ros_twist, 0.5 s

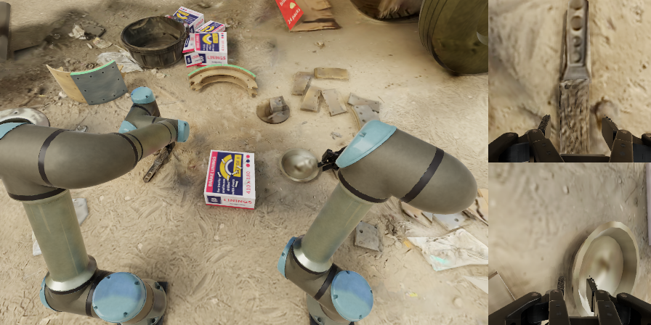R 523 -368 48, 13 56 -82, 18 80 57, 29. L 614 333 44, 1 0 -100, 36 93 0, 64. Camera -96 1 991, 56 -3 -83, -1 -100 3

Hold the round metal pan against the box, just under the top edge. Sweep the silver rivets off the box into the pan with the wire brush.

right_twist: {linear: {x: 0.005, y: 0.023, z: -0.033}, angular: {x: -0.01, y: 0.00, z: 0.00}}
right_gripper: {position: 0.028}
left_twist: {linear: {x: -0.001, y: 0.002, z: -0.036}, angular: {x: 0.00, y: 0.00, z: 0.00}}
left_gripper: {position: 0.064}
